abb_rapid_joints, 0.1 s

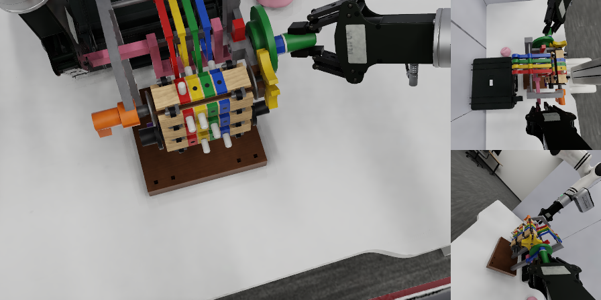R joints 13 90 -111 -72 -55 -46 30, 405 -101 251, 44 82 -37, 64 0 77, 20. L joints -80 -96 96 36 -54 -97 67, 445 132 263, 2 -12 -99, -100 0 -2, 18. Camera 110 69 822, 32 -9 -94, -27 -96 0
T_ROB_R: MoveAbsJ [13.3,90.5,-111.1,-72.2,-54.6,-46.5,30.5], vmax, fine, tool0;
T_ROB_R: g_MoveTo 20.3;
T_ROB_L: MoveAbsJ [-80.0,-96.1,95.6,36.0,-54.1,-97.1,67.1], vmax, fine, tool0;
T_ROB_L: g_MoveTo 17.9;

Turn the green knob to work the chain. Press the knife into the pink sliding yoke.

T_ROB_R: g_MoveTo 7.2;
T_ROB_L: MoveAbsJ [-75.6,-94.2,94.8,43.2,-55.0,-99.9,65.5], vmax, fine, tool0;
T_ROB_L: g_MoveTo 16.6;
